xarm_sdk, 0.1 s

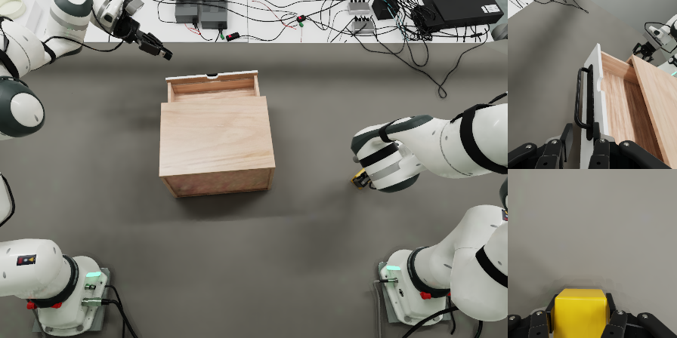R 329 -416 32, 19 14 -97, 66 -75 2, 54. L 702 258 236, -25 -81 -53, -86 -7 51, 27. Camera -67 -1 1031, 39 -3 -92, -2 -100 2
right.set_servo_cartesian([328.5, -416.2, 32.4, 178.7, -13.8, 41.7])
right.set_gripper_position(514)
left.set_servo_cartesian([702.3, 257.7, 236.2, 136.1, -42.5, -52.1])
left.set_gripper_position(255)

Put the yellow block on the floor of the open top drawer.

right.set_servo_cartesian([319.5, -411.7, 34.4, 179.8, -14.7, 41.4])
right.set_gripper_position(127)
left.set_servo_cartesian([693.5, 257.9, 239.7, 134.9, -42.4, -51.7])
left.set_gripper_position(250)
